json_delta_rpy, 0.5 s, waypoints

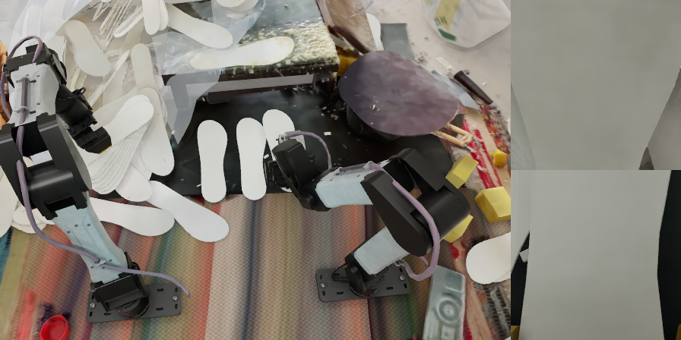R 302 -120 41, 72 7 -69, 9 -100 -1, 66. L 381 341 138, 14 -12 -98, 85 53 6, 91. Camera -202 -1 893, 50 -4 -86, -9 -100 -1

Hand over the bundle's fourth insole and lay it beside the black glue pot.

{"right": {"position": {"x": 6.2, "y": -12.2, "z": -24.1}, "rotation": {"roll": -1.2, "pitch": -0.7, "yaw": -5.5}, "grip": 0.64}, "left": {"position": {"x": -3.1, "y": 0.5, "z": -2.3}, "rotation": {"roll": 0.4, "pitch": 0.2, "yaw": 0.1}}}
